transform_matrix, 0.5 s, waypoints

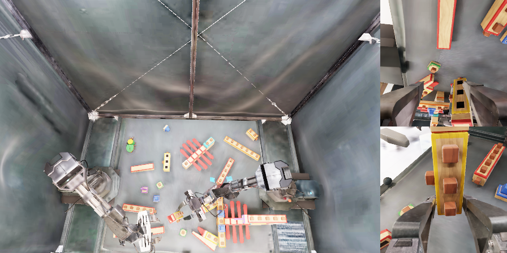R -141 46 85, -47 81 -36, 87 50 -1, 31. L -206 132 137, 7 -42 -91, 98 21 -2, 56. Camera -220 17 1235, 43 -1 -90, 2 -100 2
right matrix: -0.170 0.866 -0.469 -0.141 0.314 0.499 0.808 0.046 0.934 -0.010 -0.357 0.085; gripper: 0.031
left matrix: -0.197 0.978 0.074 -0.206 0.885 0.210 -0.415 0.132 -0.421 -0.017 -0.907 0.137; gripper: 0.056

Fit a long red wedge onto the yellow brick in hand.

right matrix: -0.159 0.866 -0.474 -0.142 0.303 0.500 0.811 0.046 0.940 -0.014 -0.342 0.090; gripper: 0.000
left matrix: -0.149 0.987 0.054 -0.208 0.911 0.159 -0.382 0.146 -0.386 -0.007 -0.923 0.082; gripper: 0.058
